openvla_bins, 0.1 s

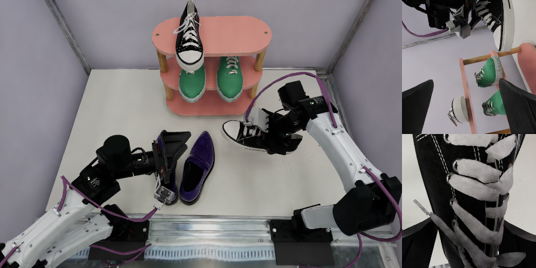R 229 23 865, -40 30 87, 17 -90 39, 73. L -44 27 713, 96 -14 23, -16 40 90, 89. Camera 947, -2 -51 -86

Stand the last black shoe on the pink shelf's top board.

122 129 123 129 120 116 93 128 128 128 129 128 128 254
